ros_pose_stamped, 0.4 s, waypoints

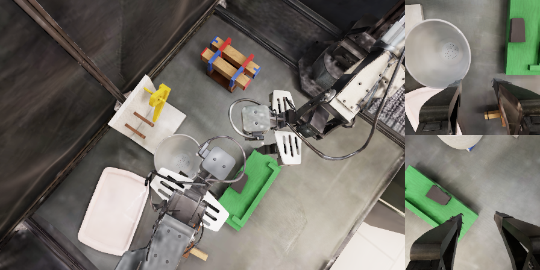R 62 -125 173, 24 33 -91, 67 -74 -8, 39. L 106 55 180, 8 -26 -96, -99 -9 -6, 40. Camera 97 35 766, 12 -14 -98, -77 -64 0
right_pose: {position: {x: 0.0616, y: -0.1246, z: 0.1726}, orientation: {x: -0.916, y: -0.344, z: -0.176, w: 0.112}}
right_gripper: {position: 0.0391}
left_pose: {position: {x: 0.1064, y: 0.0546, z: 0.1801}, orientation: {x: 0.728, y: -0.673, z: 0.116, w: 0.068}}
left_gripper: {position: 0.0402}

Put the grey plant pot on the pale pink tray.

right_pose: {position: {x: 0.1183, y: -0.1948, z: 0.1753}, orientation: {x: -0.961, y: -0.201, z: -0.179, w: 0.063}}
right_gripper: {position: 0.0382}
left_pose: {position: {x: 0.1217, y: 0.0275, z: 0.1567}, orientation: {x: 0.706, y: -0.707, z: 0.031, w: -0.030}}
left_gripper: {position: 0.0401}
